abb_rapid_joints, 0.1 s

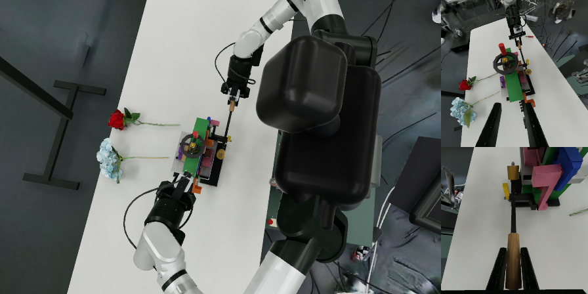R joints -30 -73 53 -97 66 -37 -2, 241 -218 118, 1 64 -77, 100 -1 0, 20. L joints -62 88 -56 -104 -45 -54 3, 333 175 335, -5 -72 -70, -96 22 -17, 36. Camera 198 234 1250, 5 -22 -97, -98 -22 0
T_ROB_R: MoveAbsJ [-29.7,-72.7,53.2,-97.1,65.7,-37.3,-2.2], vmax, fine, tool0;
T_ROB_R: g_MoveTo 19.9;
T_ROB_L: MoveAbsJ [-62.5,87.9,-55.9,-104.4,-45.4,-54.3,3.4], vmax, fine, tool0;
T_ROB_L: g_MoveTo 35.7;

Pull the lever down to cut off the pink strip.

T_ROB_R: MoveAbsJ [-32.0,-74.8,55.7,-101.3,70.4,-35.2,4.3], vmax, fine, tool0;
T_ROB_R: g_MoveTo 0.0;
T_ROB_L: g_MoveTo 36.0;
